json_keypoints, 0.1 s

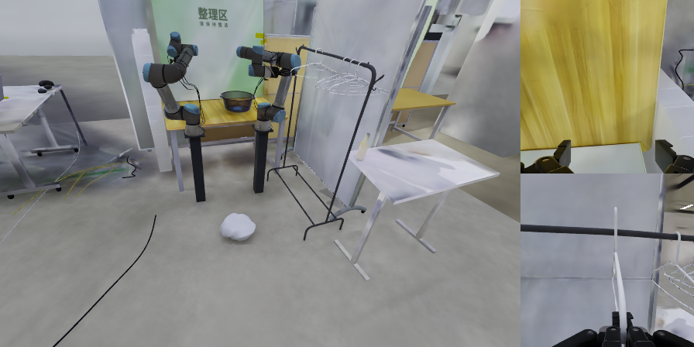R -281 -407 1252, -14 -99 -4, -99 14 3, 6. L 375 355 1147, 47 -2 -88, 1 100 -2, 87. Camera -1921 381 1577, 78 -28 -55, -30 -95 6
{"right": {"points": [-264.3, -288.3, 1256.8, -268.3, -408.8, 1251.7, -293.7, -405.3, 1252.6]}, "left": {"points": [318.3, 357.6, 1252.5, 375.5, 408.8, 1145.9, 375.0, 301.8, 1147.9]}}

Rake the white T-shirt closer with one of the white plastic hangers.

{"right": {"points": [-256.4, -314.3, 1260.9, -271.8, -433.8, 1262.0, -291.4, -429.5, 1261.9]}}
